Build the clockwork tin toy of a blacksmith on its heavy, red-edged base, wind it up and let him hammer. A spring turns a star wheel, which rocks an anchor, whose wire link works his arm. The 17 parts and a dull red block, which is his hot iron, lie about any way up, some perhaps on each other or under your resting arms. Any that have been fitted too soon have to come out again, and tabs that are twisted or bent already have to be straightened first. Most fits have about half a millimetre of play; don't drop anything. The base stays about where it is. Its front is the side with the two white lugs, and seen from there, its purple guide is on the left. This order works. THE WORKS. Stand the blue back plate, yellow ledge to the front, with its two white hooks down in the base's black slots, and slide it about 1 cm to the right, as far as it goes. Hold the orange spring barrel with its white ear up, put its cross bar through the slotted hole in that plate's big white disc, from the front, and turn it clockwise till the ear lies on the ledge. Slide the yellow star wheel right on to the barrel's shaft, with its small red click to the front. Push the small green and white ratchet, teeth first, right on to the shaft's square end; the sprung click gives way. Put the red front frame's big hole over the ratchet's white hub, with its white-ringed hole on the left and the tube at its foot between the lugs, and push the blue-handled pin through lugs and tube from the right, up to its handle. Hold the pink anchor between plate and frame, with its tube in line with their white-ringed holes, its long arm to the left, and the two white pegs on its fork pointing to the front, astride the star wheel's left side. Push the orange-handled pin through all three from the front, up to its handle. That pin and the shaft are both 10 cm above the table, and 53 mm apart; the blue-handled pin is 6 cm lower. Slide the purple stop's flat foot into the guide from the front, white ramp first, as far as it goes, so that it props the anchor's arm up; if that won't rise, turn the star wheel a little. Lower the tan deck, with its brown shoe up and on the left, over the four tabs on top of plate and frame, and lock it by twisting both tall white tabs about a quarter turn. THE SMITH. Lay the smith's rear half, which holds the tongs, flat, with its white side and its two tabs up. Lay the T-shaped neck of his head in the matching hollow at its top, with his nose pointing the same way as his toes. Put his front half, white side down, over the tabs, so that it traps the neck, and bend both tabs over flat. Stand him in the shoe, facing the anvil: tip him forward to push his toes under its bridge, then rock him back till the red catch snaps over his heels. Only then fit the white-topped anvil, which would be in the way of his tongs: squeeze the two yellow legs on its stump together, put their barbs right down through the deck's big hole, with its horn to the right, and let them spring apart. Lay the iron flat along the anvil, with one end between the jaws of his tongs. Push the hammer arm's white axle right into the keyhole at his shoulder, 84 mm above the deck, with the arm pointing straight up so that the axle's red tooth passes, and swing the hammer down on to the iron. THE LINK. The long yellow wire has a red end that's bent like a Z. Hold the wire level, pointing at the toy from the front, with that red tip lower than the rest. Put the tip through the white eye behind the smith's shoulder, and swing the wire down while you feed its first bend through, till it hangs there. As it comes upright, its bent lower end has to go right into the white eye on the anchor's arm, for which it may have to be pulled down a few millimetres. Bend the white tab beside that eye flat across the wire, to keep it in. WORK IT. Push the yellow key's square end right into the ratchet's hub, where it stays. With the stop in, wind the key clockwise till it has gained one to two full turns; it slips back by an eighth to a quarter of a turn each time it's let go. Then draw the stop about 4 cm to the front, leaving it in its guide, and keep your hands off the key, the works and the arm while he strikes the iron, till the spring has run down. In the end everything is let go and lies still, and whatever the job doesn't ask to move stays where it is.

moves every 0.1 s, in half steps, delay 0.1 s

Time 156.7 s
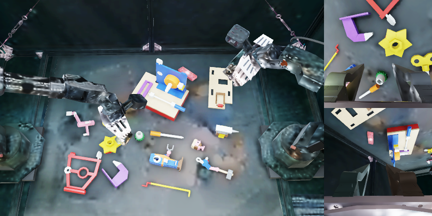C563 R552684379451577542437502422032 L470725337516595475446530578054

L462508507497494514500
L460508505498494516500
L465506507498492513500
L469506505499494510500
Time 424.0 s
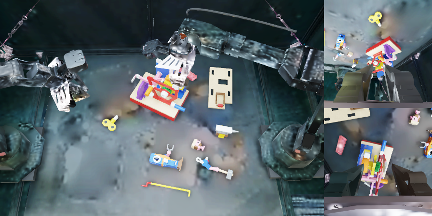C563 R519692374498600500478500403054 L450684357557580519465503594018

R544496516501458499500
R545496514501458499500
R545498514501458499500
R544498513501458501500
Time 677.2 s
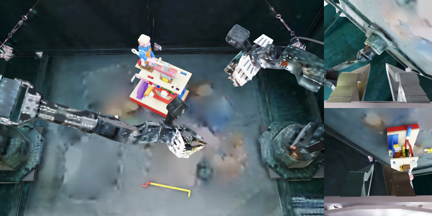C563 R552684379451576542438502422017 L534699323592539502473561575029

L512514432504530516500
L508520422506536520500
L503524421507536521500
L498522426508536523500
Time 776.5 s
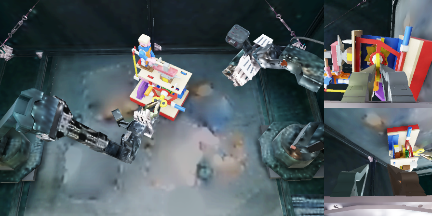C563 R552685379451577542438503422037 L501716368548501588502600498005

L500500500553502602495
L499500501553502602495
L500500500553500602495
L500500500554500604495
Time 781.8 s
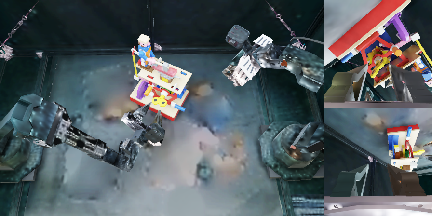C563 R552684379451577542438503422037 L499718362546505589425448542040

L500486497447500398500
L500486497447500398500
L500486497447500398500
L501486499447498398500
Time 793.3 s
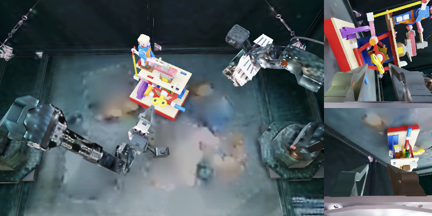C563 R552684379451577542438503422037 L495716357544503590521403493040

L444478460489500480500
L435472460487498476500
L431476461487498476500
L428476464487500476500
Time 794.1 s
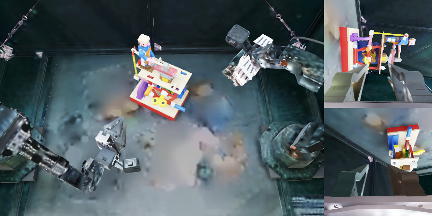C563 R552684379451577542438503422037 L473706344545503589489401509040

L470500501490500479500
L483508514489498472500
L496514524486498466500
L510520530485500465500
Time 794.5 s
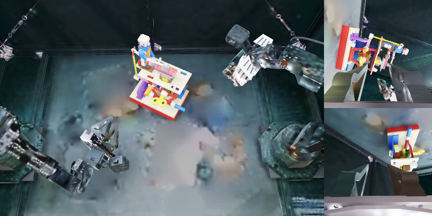C563 R552684379451577542438503422037 L468704343546502589469406518040

L518528538485500467500
L522536543486500469500
L524538544483500469500
L525538543483500469500
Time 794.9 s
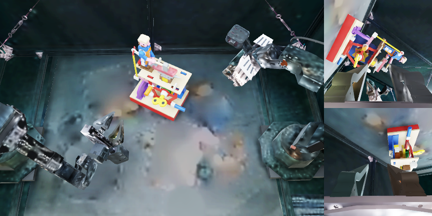C563 R552684379451577542438503422037 L471706348547500588447420528040

L527540541482500467500
L525540543482500467500
L525540543482500467500
L522542545482500467500
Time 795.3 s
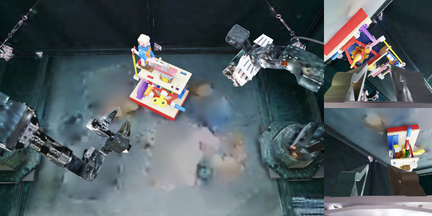C563 R552684379451577542438503422037 L474710355547500588430439537040

L521542547482500467500
L519544548480502469500
L517546548479502470500
L515546550479500470500
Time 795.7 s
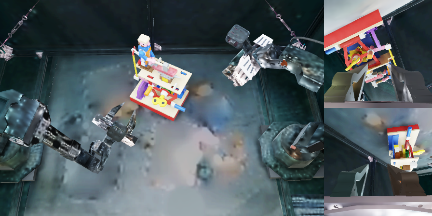C563 R552684379451577542438503422037 L478715362548500588418464545040

L512546547482500473500
L511542540483500477500
L507538535486500483500
L504530524493498493500
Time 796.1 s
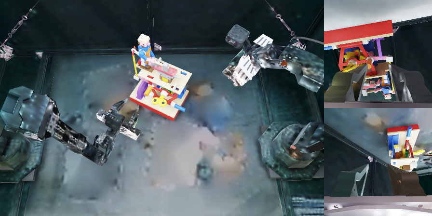C563 R552684379451577542438503422037 L480720368549501587414487549040

L501528521496498496500
L503526520494498494500
L501526521493498493500
L500526523493498496500
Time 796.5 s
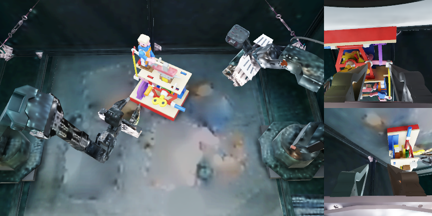C563 R552684379451577542438503422037 L481722371549501587413497549040

L500528523493498496500
L500528523493498496500
L498524518
L498522513
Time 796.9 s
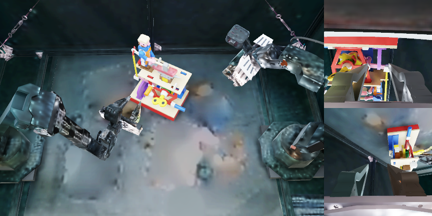C563 R552684379451577542438503422037 L481723373549502587413505549040

L499518510
L499518510
L499516510
L496516510
L496512507
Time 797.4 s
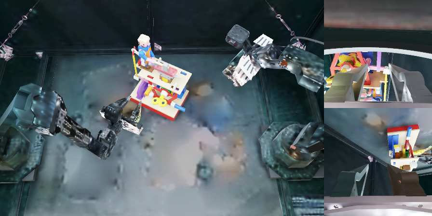C563 R552684379451577542438503422037 L481725374549502587413505549040

L499508504
L501504501
hold
hold
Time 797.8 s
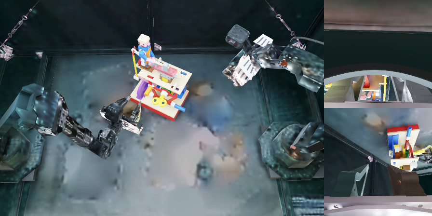C563 R552684379451577542438503422037 L481726374549503587413504549040

hold
hold
L499500501501500499484
L499500501501500499484
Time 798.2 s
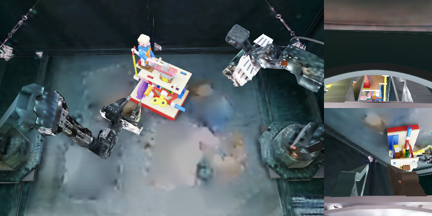C563 R552684379451577542438503422037 L481726375549503587413503549036

L500500500500500497491
hold
hold
hold
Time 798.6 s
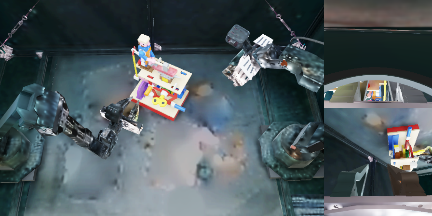C563 R552684379451577542438503422037 L481726375549502587413503549024

L507500513
L513500524
L514502528
L513502524
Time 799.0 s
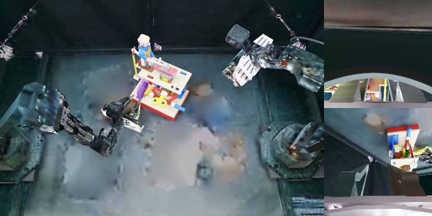C563 R552684379451577542438503422037 L482726377549502587413504549024

L511502517
L510500513
L508502514
L508502514
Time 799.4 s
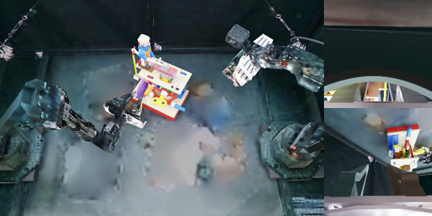C563 R552684379451577542438503422037 L484726380549502587413505549024

L510502516
L510502513
L507502507
hold
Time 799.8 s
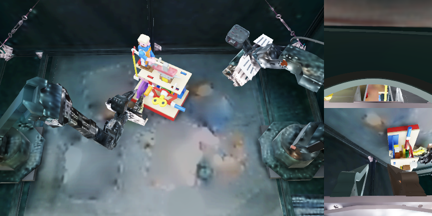C563 R552684379451577542438503422037 L485726383549502587413505548024

hold
hold
hold
hold
hold
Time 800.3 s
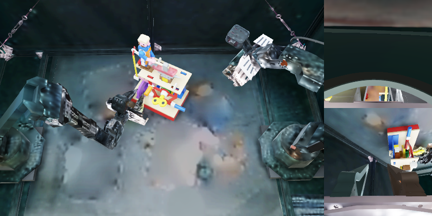C563 R552684379451577542438503422037 L485726383549502587413504549024

L500500500500500503475
L500498500501500501475
L500498500500500500488
L499498501500500500493
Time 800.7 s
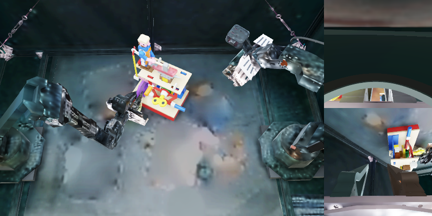C563 R552684379451577542438503422037 L486726383549502587413503549007

L497498500500500500493
L499498501500500500493
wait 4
L494500494
L492500486
L489500480
L485498473
L483500472
L485500473
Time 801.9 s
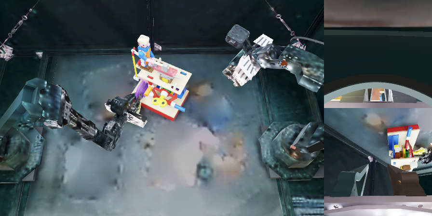C563 R552684379451577542438503422037 L484726380549502587413503549007

L485500476
L486500477
L489500480
L490500482
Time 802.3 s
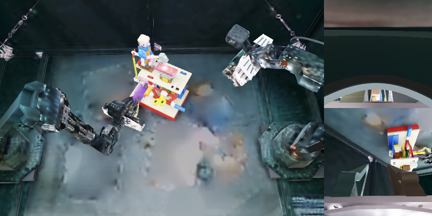C563 R552684379451577542438503422037 L482726377549502587413503549007

L489500480
L489500480
L492500486
L494500491
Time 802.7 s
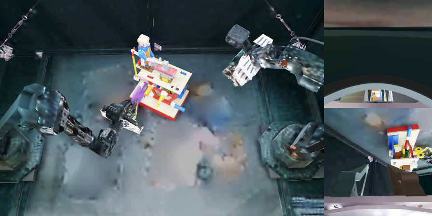C563 R552684379451577542438503422037 L481726375549502587413503549007

L496500493
L497500494
L497500494
L499502496
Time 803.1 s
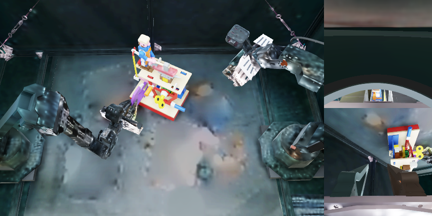C563 R552684379451577542438503422037 L481726375549502587413503549007

L497500497
hold
hold
hold
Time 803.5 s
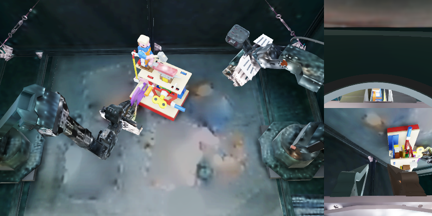C563 R552684379451577542438503422037 L481726374549502587413503549007

hold
hold
hold
L501500499500500500515
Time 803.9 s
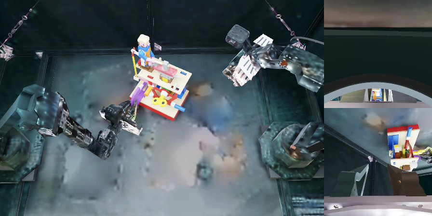C563 R552684379451577542438503422037 L481726374549502587413503549007

L501500499500500500515
L501500499500502500512
L503498497
hold
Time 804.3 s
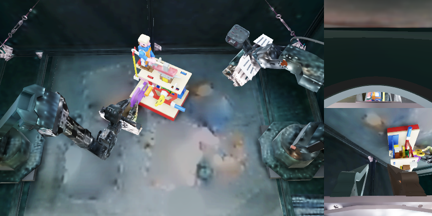C563 R552684379451577542438503422037 L480727374549503587413503549021

hold
hold
hold
hold
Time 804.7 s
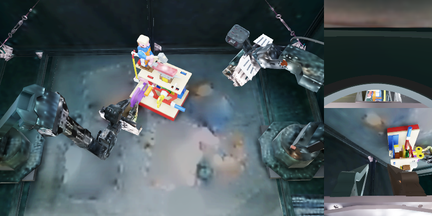C563 R552684379451577542438503422037 L480726374549503587413503549021

hold
hold
hold
hold
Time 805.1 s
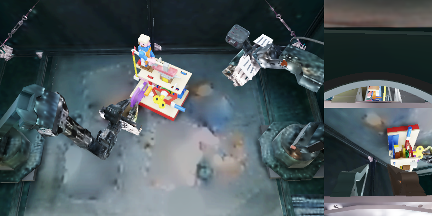C563 R552684379451577542438503422037 L480726374549503587413503549021

hold
hold
hold
hold
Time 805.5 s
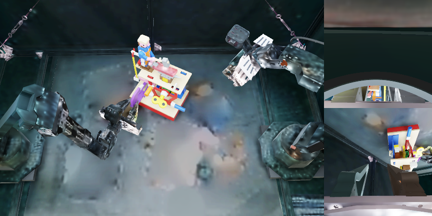C563 R552684379451577542438503422037 L480726374549503587413503549021

hold
hold
hold
hold
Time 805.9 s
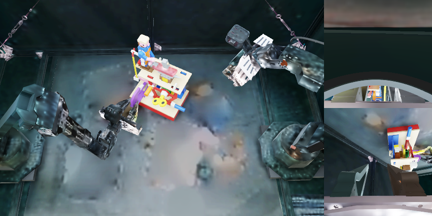C563 R552684379451577542438503422037 L480726374549503587413503549021

hold
hold
hold
hold
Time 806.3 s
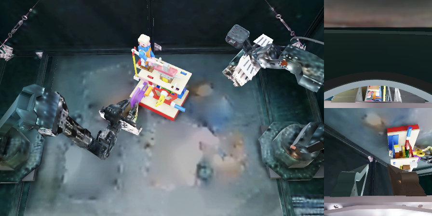C563 R552684379451577542438503422037 L480726374549503587413503549021

hold
hold
hold
hold
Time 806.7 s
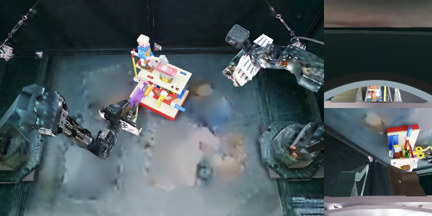C563 R552684379451577542438503422037 L480726374549503587413503549021

hold
hold
hold
hold
